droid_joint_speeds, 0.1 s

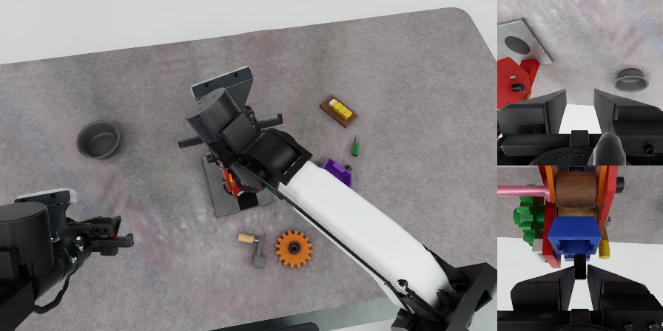R joints 39 120 118 -46 24 23, 471 -7 239, 74 8 -66, -11 99 0, 14. L joints -12 72 67 -48 5 -5, 324 215 208, 55 -22 -80, 19 97 -14, 30. Camera 162 1 748, 38 -6 -92, -16 -99 0

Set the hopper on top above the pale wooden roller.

[0.00, 0.00, -0.12, 0.16, 0.01, 0.02, 1.00, 0.00, 0.00, 0.00, 0.00, 0.00, 0.00, 0.66]
